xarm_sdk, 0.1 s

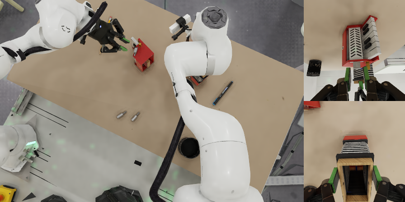R 619 -154 159, -1 -1 -100, 92 -40 0, 61. L 543 108 158, 10 -68 -72, 99 14 0, 23. Camera 275 -137 1181, 11 6 -99, 43 -90 0
right.set_servo_cartesian([618.8, -154.2, 159.3, -179.8, 0.7, 66.6])
right.set_gripper_position(627)
left.set_servo_cartesian([543.5, 107.5, 158.3, 179.8, 43.6, 97.8])
left.set_gripper_position(236)

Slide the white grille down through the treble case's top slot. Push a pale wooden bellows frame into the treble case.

right.set_servo_cartesian([584.2, -158.5, 158.3, -179.9, 0.5, 73.6])
right.set_gripper_position(217)
left.set_servo_cartesian([543.5, 107.5, 158.2, 179.8, 43.5, 97.8])
left.set_gripper_position(234)
